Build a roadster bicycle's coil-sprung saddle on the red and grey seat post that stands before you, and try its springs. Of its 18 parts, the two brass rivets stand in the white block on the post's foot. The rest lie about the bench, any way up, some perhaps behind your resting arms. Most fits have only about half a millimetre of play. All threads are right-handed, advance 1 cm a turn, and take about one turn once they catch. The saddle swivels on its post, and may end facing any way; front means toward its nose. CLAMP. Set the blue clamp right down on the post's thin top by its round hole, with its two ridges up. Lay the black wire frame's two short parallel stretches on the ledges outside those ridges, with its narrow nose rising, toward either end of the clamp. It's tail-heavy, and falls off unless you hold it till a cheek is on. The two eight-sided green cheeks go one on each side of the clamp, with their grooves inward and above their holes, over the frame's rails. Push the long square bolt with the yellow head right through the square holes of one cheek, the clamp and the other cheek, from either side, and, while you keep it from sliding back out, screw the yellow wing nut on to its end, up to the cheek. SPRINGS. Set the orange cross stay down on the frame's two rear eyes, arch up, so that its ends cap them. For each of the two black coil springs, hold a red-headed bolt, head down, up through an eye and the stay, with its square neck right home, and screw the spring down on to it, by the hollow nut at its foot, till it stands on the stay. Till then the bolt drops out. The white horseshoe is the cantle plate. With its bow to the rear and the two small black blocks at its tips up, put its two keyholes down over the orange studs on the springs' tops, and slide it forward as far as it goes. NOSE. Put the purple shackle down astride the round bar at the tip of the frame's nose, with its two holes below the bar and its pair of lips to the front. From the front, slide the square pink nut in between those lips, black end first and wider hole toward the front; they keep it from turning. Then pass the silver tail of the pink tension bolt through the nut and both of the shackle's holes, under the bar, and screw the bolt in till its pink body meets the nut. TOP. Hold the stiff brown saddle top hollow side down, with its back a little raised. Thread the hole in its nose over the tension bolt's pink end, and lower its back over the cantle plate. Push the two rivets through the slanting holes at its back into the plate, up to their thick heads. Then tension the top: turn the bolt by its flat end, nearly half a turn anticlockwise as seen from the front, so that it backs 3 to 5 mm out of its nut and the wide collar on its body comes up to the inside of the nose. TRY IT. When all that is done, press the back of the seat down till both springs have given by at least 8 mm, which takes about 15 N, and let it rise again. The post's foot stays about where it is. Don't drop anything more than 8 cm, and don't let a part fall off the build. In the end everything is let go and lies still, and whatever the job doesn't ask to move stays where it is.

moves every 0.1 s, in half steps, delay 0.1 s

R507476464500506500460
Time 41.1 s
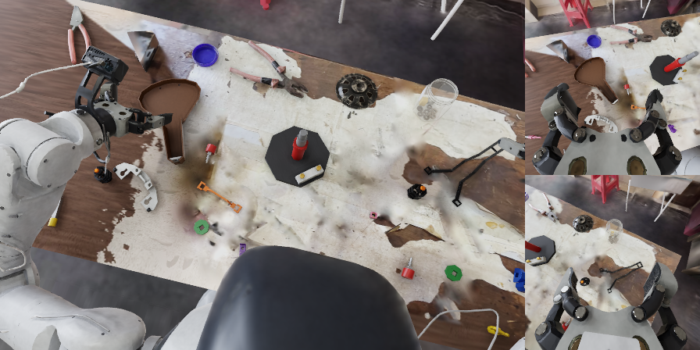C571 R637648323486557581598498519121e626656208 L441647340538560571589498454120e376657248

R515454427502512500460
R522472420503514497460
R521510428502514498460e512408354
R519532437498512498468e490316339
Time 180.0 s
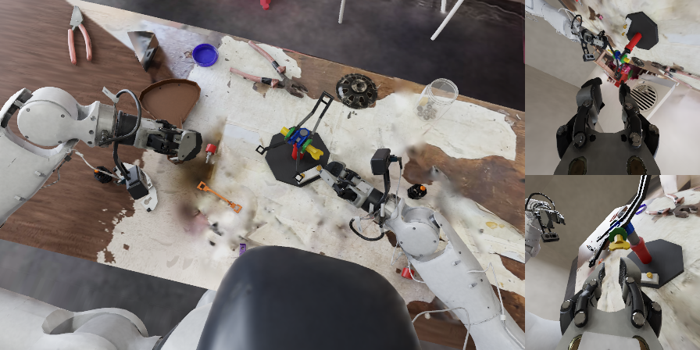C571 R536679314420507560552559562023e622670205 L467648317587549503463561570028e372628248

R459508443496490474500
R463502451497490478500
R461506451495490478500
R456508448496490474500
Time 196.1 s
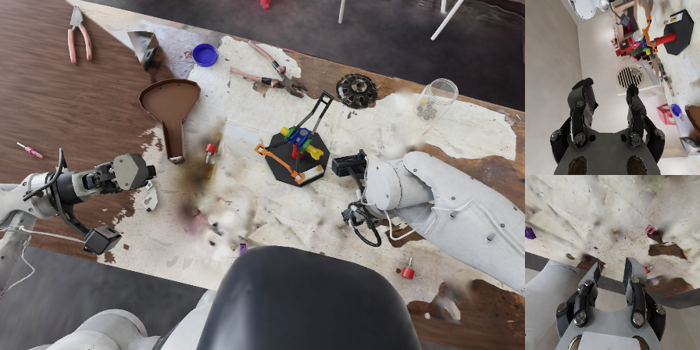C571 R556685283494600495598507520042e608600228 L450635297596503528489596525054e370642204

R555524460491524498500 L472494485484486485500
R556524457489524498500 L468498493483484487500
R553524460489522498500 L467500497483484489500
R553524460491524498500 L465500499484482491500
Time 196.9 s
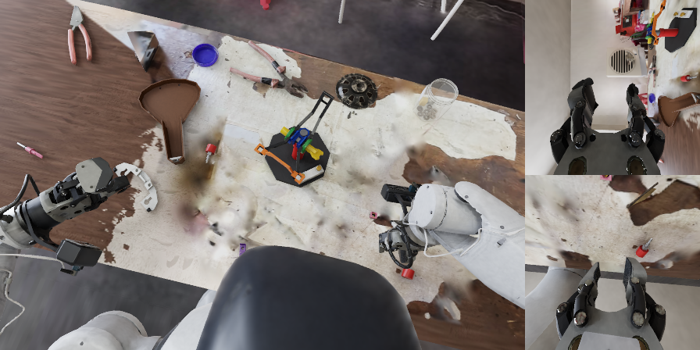C571 R578694266492598483599505486042e619606212 L437633294586497550503600501054e378642185

R555524460491524498500 L464502502482482494500e521476465
R553522460489524498500 L464504502482482494500
R555522460489524498500e505500466 L462502502480480494500
R555524462491524498500e501492467 L464502502482482494500
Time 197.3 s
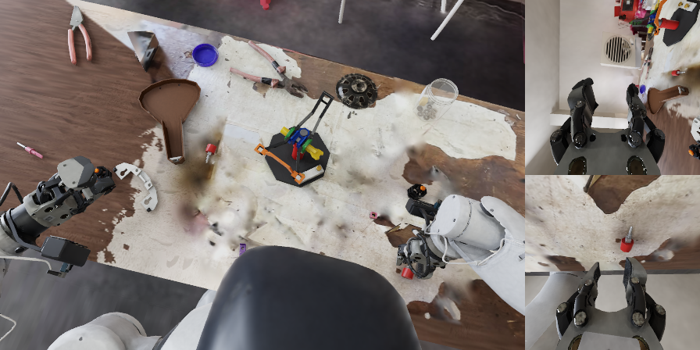C571 R589699258490597478595502469042e622608205 L429633295579500562509599488054e382639178

R534512478495514497500 L457502501480478492500
R511504496 L449502503474474491500
L446502504472474492500
Re487476507 L446502504474474491500
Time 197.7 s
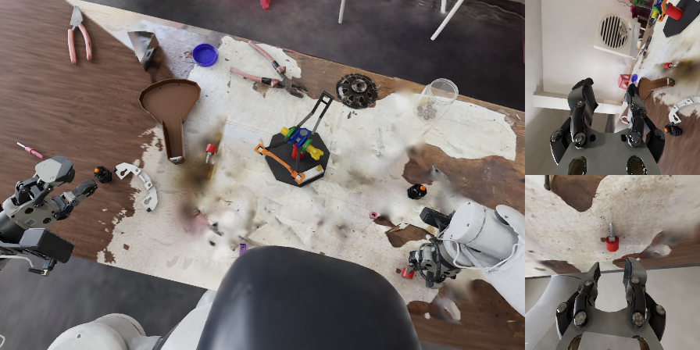C571 R594701254489596475592500462042e621607201 L420633296568506573519595474054e387635172

Re483472508 L443502502474472493500e527458476
R508500500 L443504502472472494500e526452480
L443506502471472496500
L444506504471472498500
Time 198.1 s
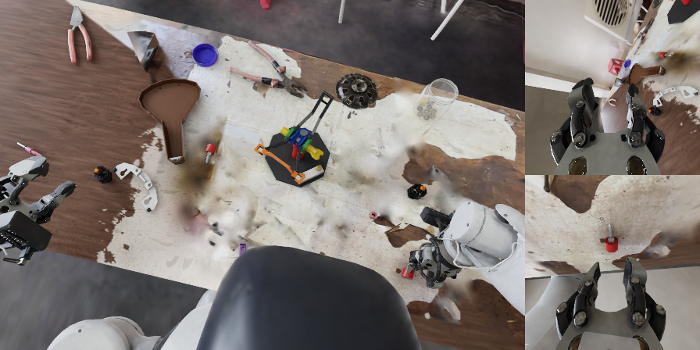C571 R594702254490596475592500462042e620604203 L409633296553518583532586461054e392628168

Re487478505 L455516508471472498500
Re485476507 L466526511469474500500
L481542514469474500500
L489550517469474500500
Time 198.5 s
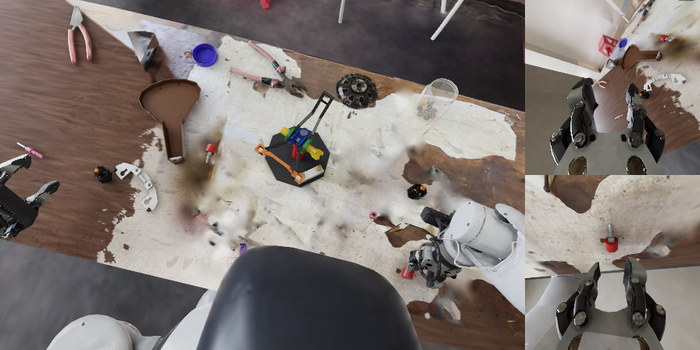C571 R594702254490596475592500462042e619602203 L400637299536535587543576452054e395617168

L496556517469476498500
L494556518469476498500
L496556519467476499500
Re491486504 L496554519467476499500
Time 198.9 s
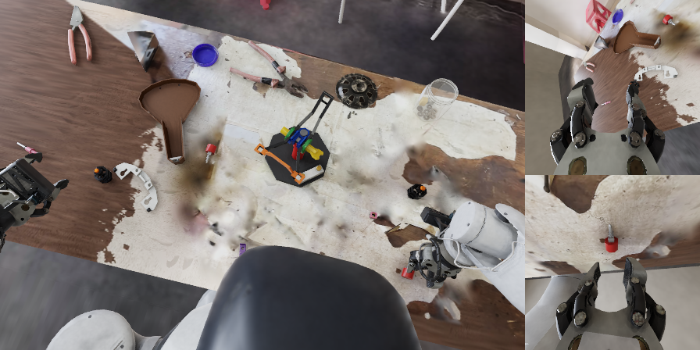C571 R594702254490596475592500462042e618602203 L398647303521552583555564446054e395605173

Re491486504 L496556519469478498500
L496556517469478498500
L494554518469476498500
L492552520469476498500
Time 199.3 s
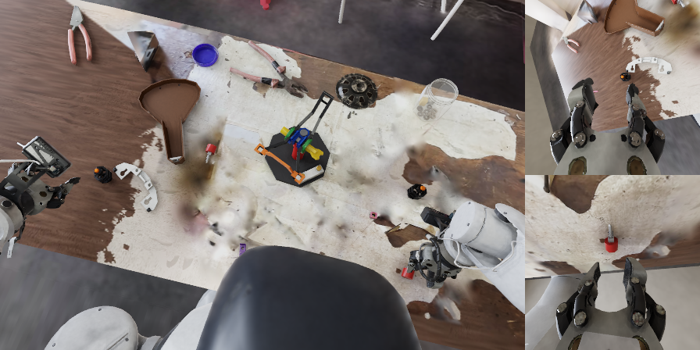C571 R594702254490596475592500462042e617601204 L397657307508569572567550445054e393593186

L492552520467478497500
L492552520469478497500
L492552522469478497500
L492552520468478495500
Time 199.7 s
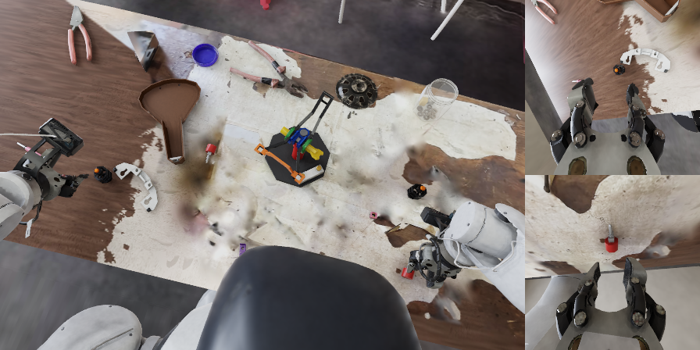C571 R594702254490596475592500461042e617600204 L395668311499584555578535448054e389587203

L492550522470476492500
L492550522470476492500
L492552522470478494500
L491552522470478494500
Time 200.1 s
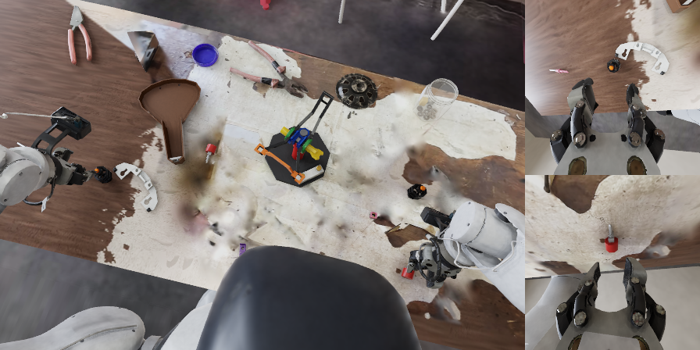C571 R594702254490596475592500461042e617600204 L393678315496594534588519457054e384588221

L495532513481488496500
L494528511485488495500
L494530511481484496500
L495532513481486496500
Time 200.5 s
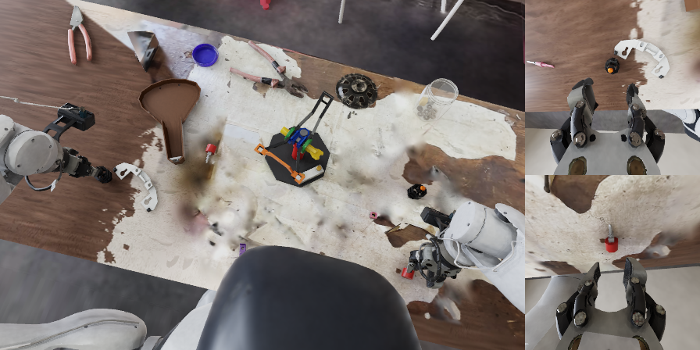C571 R594702254490596475592500461042e617600204 L392685318496598519593510465054e382592234

L498518509489492498500e492524530
Re494490501 L497516507491494498500e492522522
Re494490501 L499516506491492496500
L497518507491492498500
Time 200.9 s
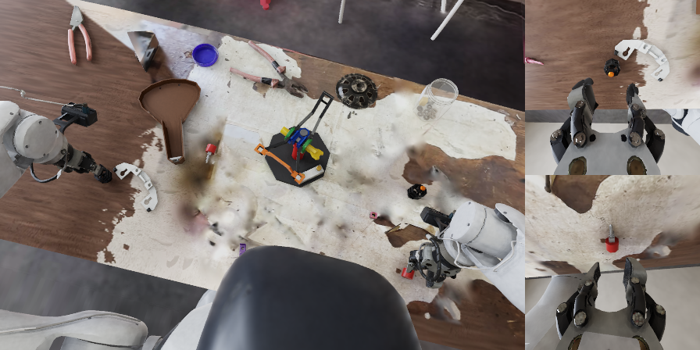C571 R594702254490596475592500462042e617600204 L392689320498600509595505471054e381597241

L497514505492494500500
L497514505491494498500
L497512505493494497500
L497514505493494497500
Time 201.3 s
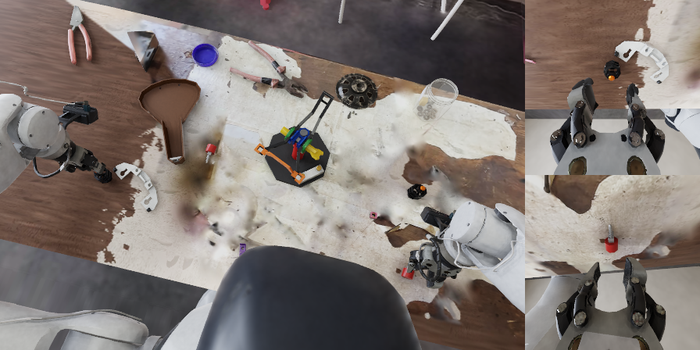C571 R594702254490596475592500461042e616599204 L391691321499600504597502475054e381599246

L498510502494496499500
L498506500
hold
hold
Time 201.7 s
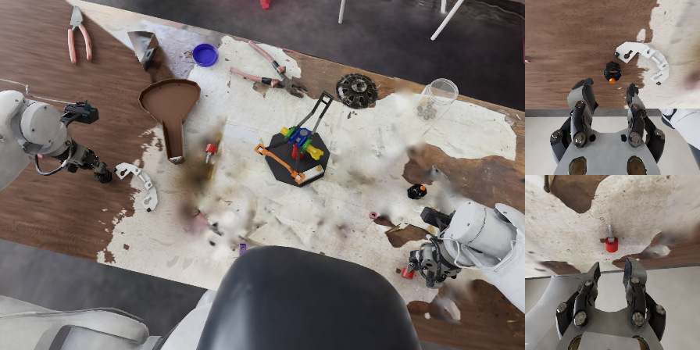C571 R594702254490596475592500461042e616599205 L391693321500600501597500477054e381600248

hold
L500500500500488500500
L502502500500474500500
L502502500498472500500
L502502498498472500500
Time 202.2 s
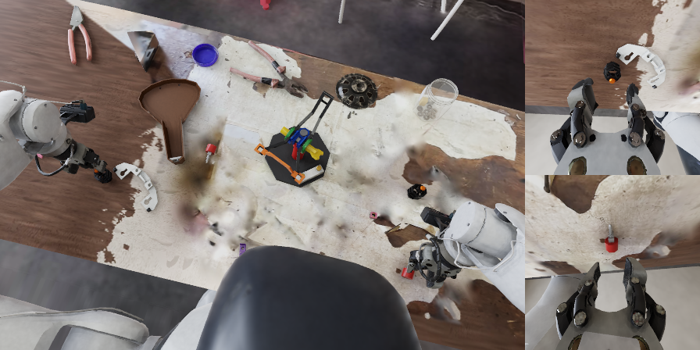C571 R594702254490596475592500461042e616599205 L391693321500600500599500489054e381600248

L500502500500472500500
L500502500500472500500
L500502498500484500500
hold
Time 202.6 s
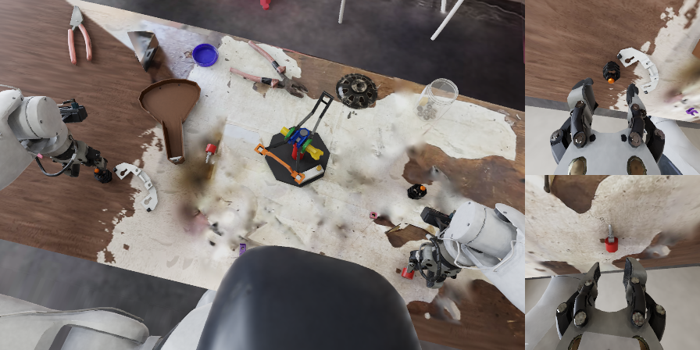C571 R594702254490596475592500461042e616599205 L391693321500600500600500509054e382600249

hold
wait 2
L500524500498500500500
L500542500
L499542496496500499500
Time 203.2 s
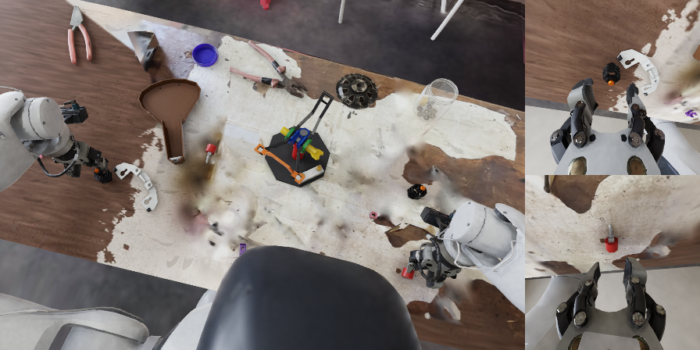C571 R594702254490596475592500461042e616599205 L391696322499600500600501509054e382601250

L500534498
L500530500
L500526498
L500520498
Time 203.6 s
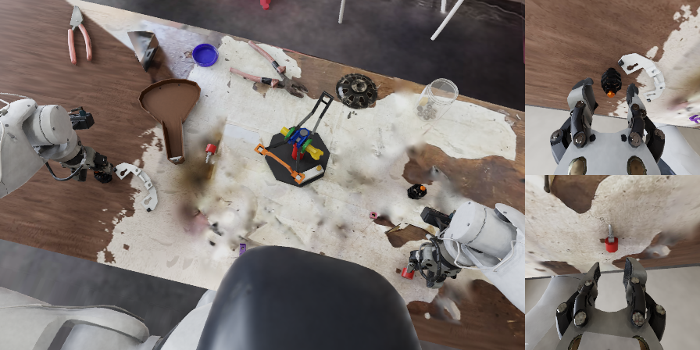C571 R594702254490596475592500461042e616599205 L391703321500600498600500509054e381604252

L500512500
L500510500
L500512500
L500514500
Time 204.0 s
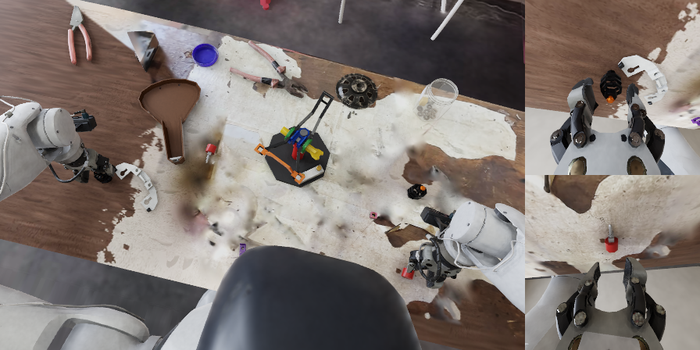C571 R594702254490596475592500461042e616599205 L391705321500600498600500509054e381605253

L500514500
L498514500
L498508498498500500460
L498502500498500500460
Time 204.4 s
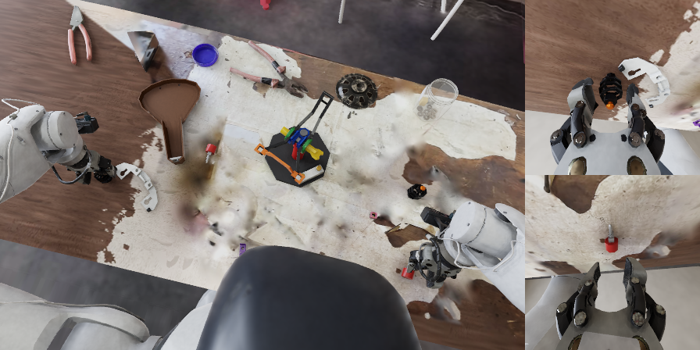C571 R594702254490596475592500461042e616599205 L391708321500600498600500509048e381606254

L500500500500500500460
L500500500500500500460
L500500500500500500460
L500500500500500500460
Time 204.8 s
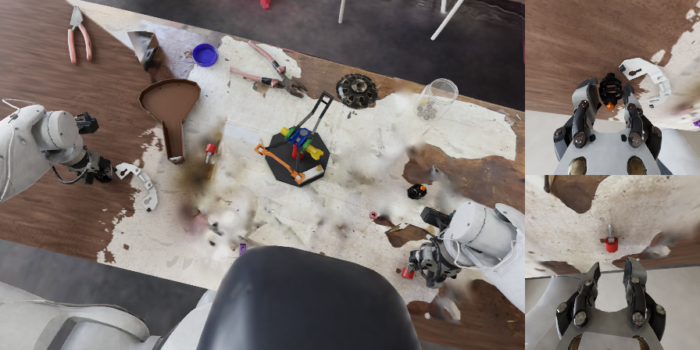C571 R594702254490596475592500461042e616600205 L391708321500600498600500509040e381606254

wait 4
R498520500500498500500
R498536498498496502500
R497538495497496503500
R499532496
R498526498500498500500
